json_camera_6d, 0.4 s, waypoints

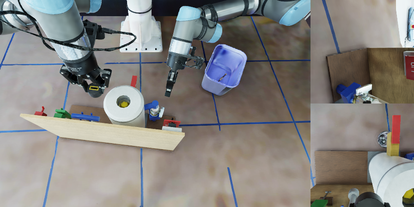R -195 -47 541, -4 48 88, 99 11 -1, 46. L 54 -42 713, -22 89 40, -19 36 -91, 0. Camera 817, 4 -42 -91
{"right": {"position": [-0.195, -0.047, 0.541], "rotation": [0.099, -0.870, 0.483, 0.994, 0.107, -0.012], "gripper": 0.046}, "left": {"position": [0.054, -0.042, 0.713], "rotation": [0.958, 0.272, -0.089, -0.187, 0.362, -0.913], "gripper": 0.000}}

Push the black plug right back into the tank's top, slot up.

{"right": {"position": [-0.110, -0.013, 0.540], "rotation": [0.094, -0.824, 0.558, 0.994, 0.106, -0.011], "gripper": 0.006}, "left": {"position": [0.054, -0.042, 0.713], "rotation": [0.958, 0.272, -0.091, -0.189, 0.362, -0.913], "gripper": 0.000}}
